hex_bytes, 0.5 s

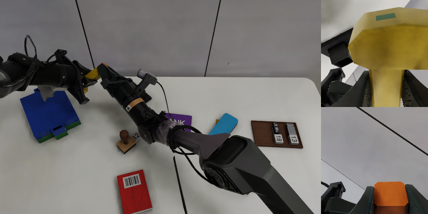R -159 537 531, -62 -25 74, 29 80 51, 26. L -207 556 516, 44 69 57, -49 -36 80, 26. Camera 688, 0 80 59, 100 0 0

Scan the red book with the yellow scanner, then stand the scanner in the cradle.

8C97BF81F84486E8099778508228097E68307D1FFF
